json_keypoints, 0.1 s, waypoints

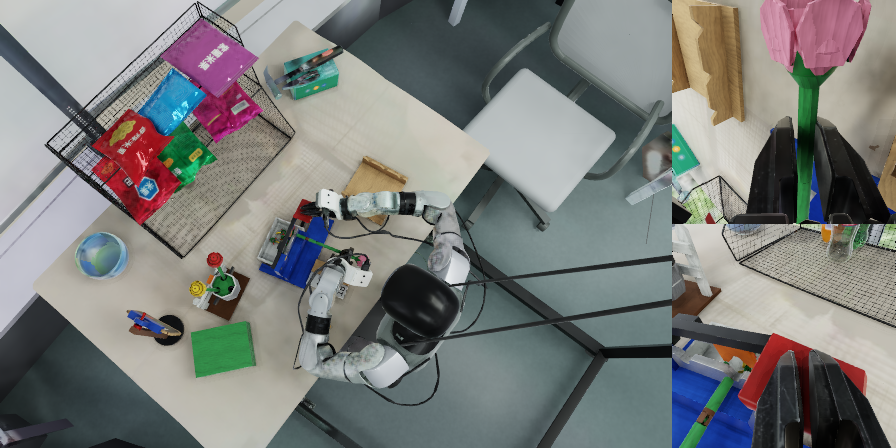R 394 -77 130, 77 54 -34, 58 -82 0, 7. L 237 -58 73, 15 -62 -77, -18 75 -64, 9. Camera 93 189 1331, 17 -23 -96, -80 -60 0
{"right": {"points": [301.5, -142.2, 170.6, 385.9, -66.1, 129.8, 401.6, -88.5, 129.7]}, "left": {"points": [218.8, 16.0, 165.2, 234.5, -47.5, 63.6, 239.6, -69.2, 82.1]}}

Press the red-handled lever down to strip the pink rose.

{"right": {"points": [297.1, -120.6, 244.2, 382.4, -44.5, 205.0, 398.3, -67.8, 204.6]}, "left": {"points": [232.7, 20.5, 180.3, 250.3, -46.6, 81.9, 253.9, -61.5, 94.7]}}
